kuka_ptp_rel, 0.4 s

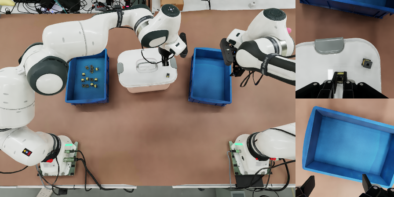R joints 12 -25 7 -150 4 126 -79, 373 -393 239, 1 0 -100, 99 11 1, 90. L joints -31 42 -34 -75 23 111 23, 428 -65 199, -2 -1 -100, -100 -2 2, 15. Camera -87 23 1040, 35 0 -94, 0 -100 -1

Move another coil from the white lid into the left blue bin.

L: PTP_REL {A1 13.75, A2 -19.36, A3 -3.60, A4 -24.90, A5 -9.46, A6 8.35, A7 7.57}
L: GRIP(0.3)
